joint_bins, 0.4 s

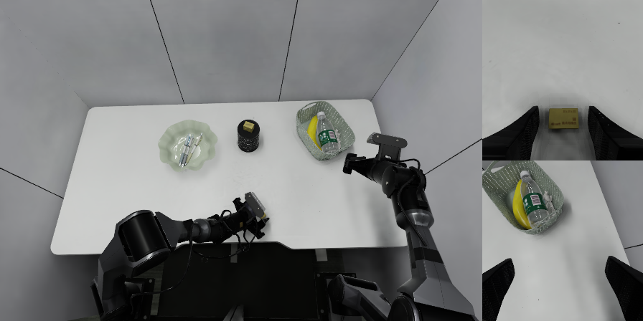R joints -12 74 -52 -3 38 2, 320 -382 221, 55 -13 -82, -24 -97 0, 100. L joints -57 121 -51 -7 -21 7, 239 -89 20, 38 -60 -71, -84 -54 0, 51. Camera 17 -36 899, 43 1 -90, -2 -100 -2

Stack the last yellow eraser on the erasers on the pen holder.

128 128 128 128 128 128 255 128 130 128 128 126 128 130
